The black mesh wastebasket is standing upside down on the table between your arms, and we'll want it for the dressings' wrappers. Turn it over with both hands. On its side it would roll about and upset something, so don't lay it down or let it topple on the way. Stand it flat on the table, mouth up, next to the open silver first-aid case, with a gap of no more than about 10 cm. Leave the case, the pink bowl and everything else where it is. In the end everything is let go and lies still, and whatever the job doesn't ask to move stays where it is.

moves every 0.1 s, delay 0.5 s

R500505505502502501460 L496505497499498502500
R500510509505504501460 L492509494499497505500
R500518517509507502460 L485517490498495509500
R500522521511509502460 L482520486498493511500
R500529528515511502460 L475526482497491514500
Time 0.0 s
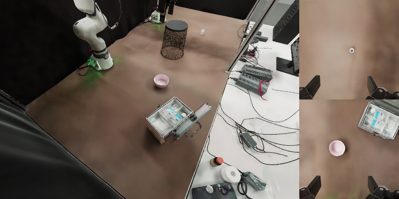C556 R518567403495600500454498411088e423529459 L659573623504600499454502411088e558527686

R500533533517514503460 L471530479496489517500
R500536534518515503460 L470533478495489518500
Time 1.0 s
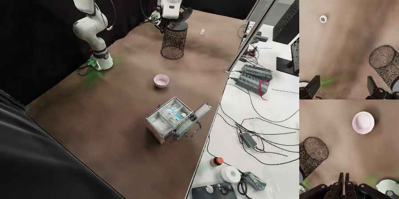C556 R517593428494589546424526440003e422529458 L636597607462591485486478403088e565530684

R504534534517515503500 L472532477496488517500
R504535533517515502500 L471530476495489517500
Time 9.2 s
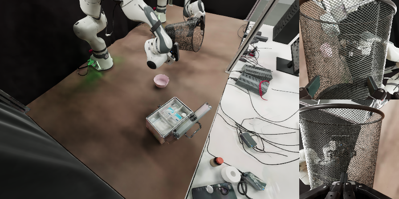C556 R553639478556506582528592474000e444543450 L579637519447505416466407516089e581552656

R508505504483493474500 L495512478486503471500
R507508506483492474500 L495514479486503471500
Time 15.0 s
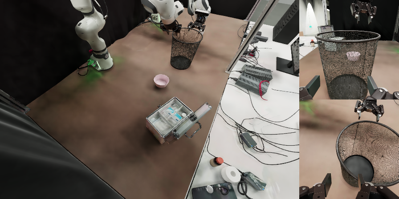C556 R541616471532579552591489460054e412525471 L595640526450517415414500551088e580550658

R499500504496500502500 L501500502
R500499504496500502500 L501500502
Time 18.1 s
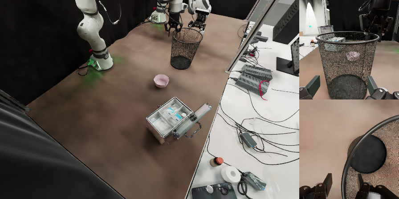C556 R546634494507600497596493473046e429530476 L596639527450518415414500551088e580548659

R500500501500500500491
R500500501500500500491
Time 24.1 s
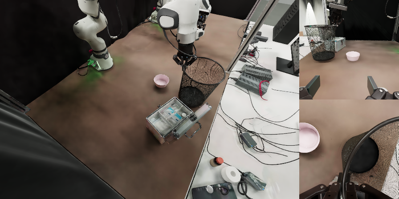C556 R552630391517598495595482474009e438538451 L596639527450518415414500551088e580548659

R500506500
R500506500
R500506500
R499505500
R500506500
R500506500
R500505500
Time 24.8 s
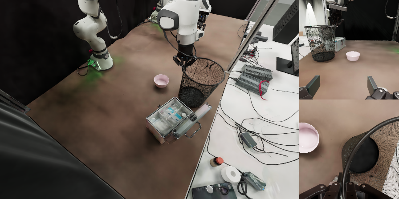C556 R552631391517598495595482474009e438539450 L596639527450518415414500551088e580548659

R499505500
R499506501
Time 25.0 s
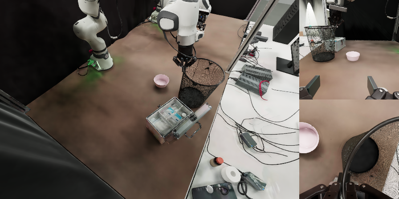C556 R552632391517598495595482474009e438539450 L596639527450518415414500551088e580548659

R498508501
R500500500
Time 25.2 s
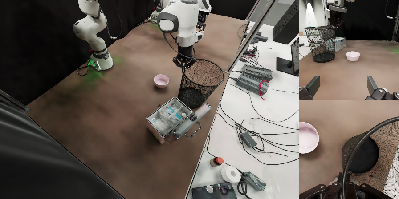C556 R552633391517598495595482474009e439539450 L596639527450518415414500551088e580548659

hold
hold
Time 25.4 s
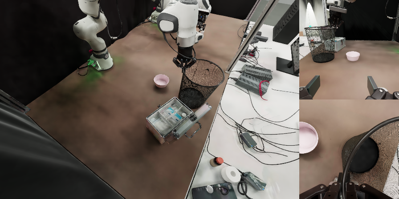C556 R552634391517598495595482474009e439539450 L596639527450518415414500551088e580548659

hold
R499500500500500500531
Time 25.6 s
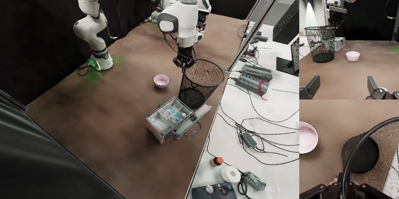C556 R552634391517598495595482474009e439539450 L596639527450518415414500551088e580548659

R499500500500500500531
R499501501500500500530
R499502501500500500520
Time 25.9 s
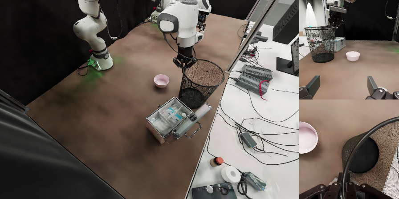C556 R552634390517598495595482474009e439539450 L596639527450518415414500551088e580548659

R499501501500500500511
hold
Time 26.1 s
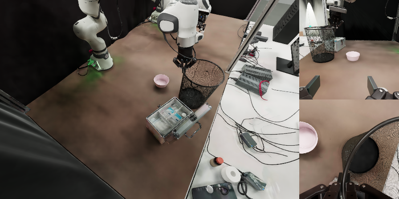C556 R552634390517598495595482474009e439539450 L596639527450518415414500551088e580548659

hold
hold
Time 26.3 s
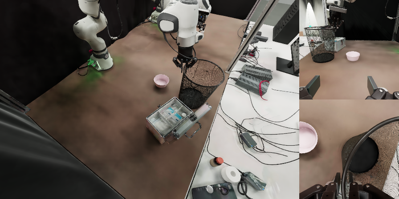C556 R552634390518598495595482474024e439539450 L596639527450518415414500551088e580548659

hold
hold
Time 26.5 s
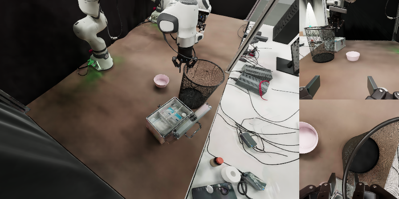C556 R552634391517598495595482474039e439539450 L596639527450518415414500551088e580548659

hold
hold
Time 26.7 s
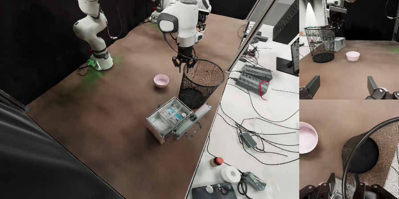C556 R552634391517598495595482474039e439539450 L596639527450518415414500551088e580548659

hold
R500490500500500500540
R499480500500500500540
R496466501500500501540
R494460502500500501536
R490460503500500500527
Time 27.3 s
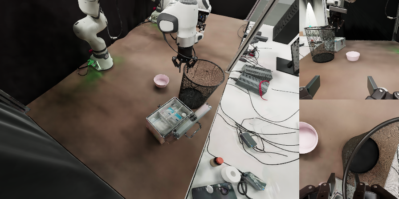C556 R552634391517598495595482474039e439539450 L596639527450518415414500551088e580548659

R487463503500500500517
R485474504501500501508
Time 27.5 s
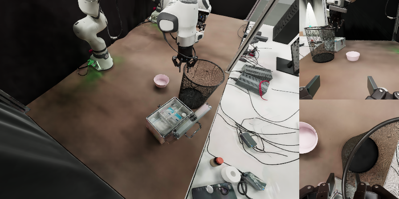C556 R552632391518598495595481474047e438539450 L596639527450518415414500551088e580548659

R486481505
R493492503
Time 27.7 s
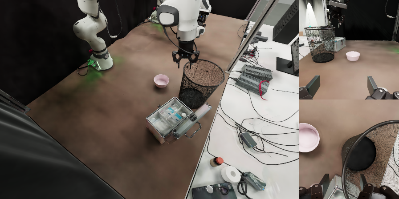C556 R551624391518598494595481474066e436537452 L596639527450518415414500551088e580548659

R497498501
hold
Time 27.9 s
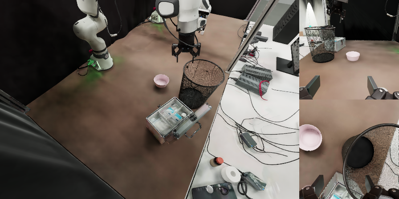C556 R549616391518598494595481474084e433535453 L596639527450518415414500551088e580548659

hold
hold
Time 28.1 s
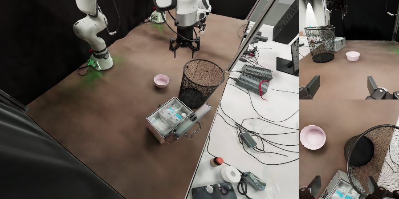C556 R546610392517598494595482473088e430533455 L596639527450518415414500551088e580548659

hold
hold
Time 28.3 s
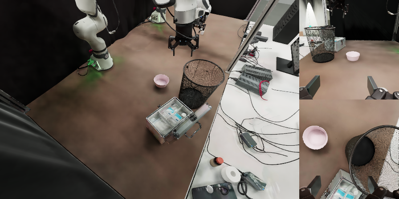C556 R545609392517598494595482473088e429533455 L596639527450518415414500551088e580548659

hold
hold
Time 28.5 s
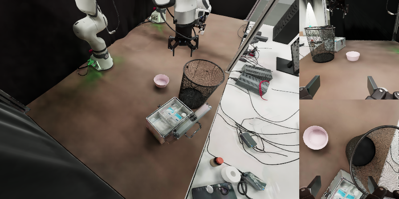C556 R545609392517598495595482473088e429533455 L596639527450518415414500551088e580548659

hold
hold
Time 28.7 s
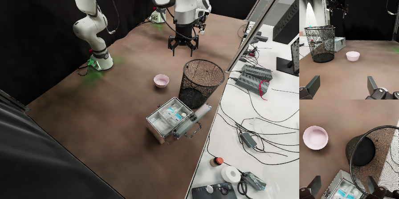C556 R545609393517598495595482474088e429533455 L596639527450518415414500551088e580548659

hold
hold
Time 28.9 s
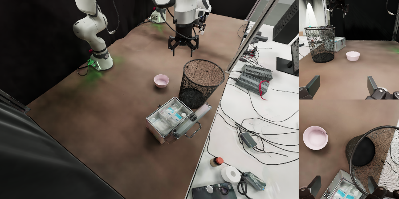C556 R545609392517598495595482474088e429533455 L596639527450518415414500551088e580548659

hold
hold
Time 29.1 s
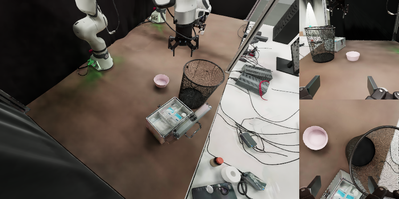C556 R545609392517598495595482474088e429533455 L596639527450518415414500551088e580548659

hold
hold
